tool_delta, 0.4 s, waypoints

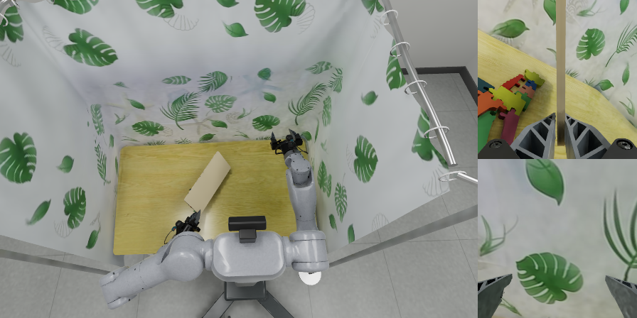R 192 1077 696, -18 25 95, 98 1 19, 78. L -205 1322 383, 47 11 88, 75 -57 -33, 6. Camera 1401, -1 89 46, 100 1 0

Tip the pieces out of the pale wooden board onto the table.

L501501500499500565494
